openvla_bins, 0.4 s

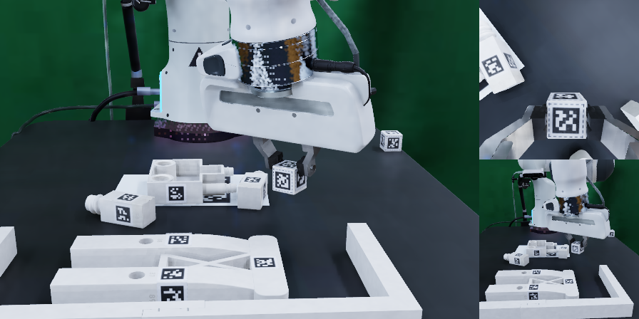R 57 3 662, 16 87 47, 81 16 -56, 28. Camera 277, 0 -96 -29

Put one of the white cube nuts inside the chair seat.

61 112 182 129 47 103 0
